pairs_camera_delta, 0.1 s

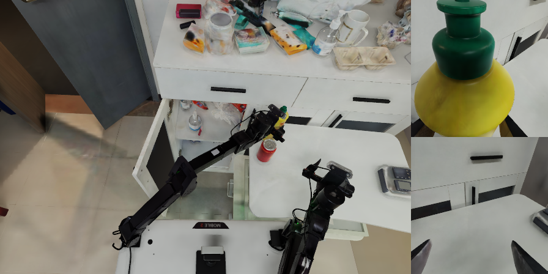R 457 112 834, 53 -63 57, 84 47 -26, 87. L 300 -65 971, 68 -34 64, 66 66 -35, 60. Camera 949, 2 -50 -87

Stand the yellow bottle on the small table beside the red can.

R: position x=+1 y=-6 z=-8 rotation rx=+2.0 ry=+0.8 rz=-0.4 grip=+1 | L: position x=+1 y=+0 z=-2 rotation rx=+0.0 ry=+0.7 rz=+0.2 grip=+27
